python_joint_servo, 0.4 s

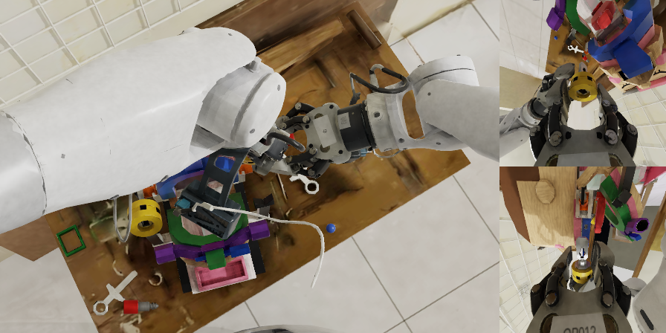R joints -27 -38 -13 -81 131 36 24, 410 -79 262, 9 92 -38, -100 8 -6, 35. L joints -8 -90 28 -78 148 -20 50, 409 -60 317, 5 -12 -99, 69 72 -5, 50. Camera 175 1 1114, 25 -6 -97, -25 -97 0
right.servo_j([-0.478, -0.662, -0.221, -1.419, 2.280, 0.636, 0.418])
right.gripper.move(0.035)
left.servo_j([-0.145, -1.565, 0.490, -1.359, 2.577, -0.350, 0.879])
left.gripper.move(0.050)

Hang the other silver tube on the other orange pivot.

right.servo_j([-0.486, -0.686, -0.219, -1.417, 2.292, 0.618, 0.408])
right.gripper.move(0.036)
left.gripper.move(0.039)
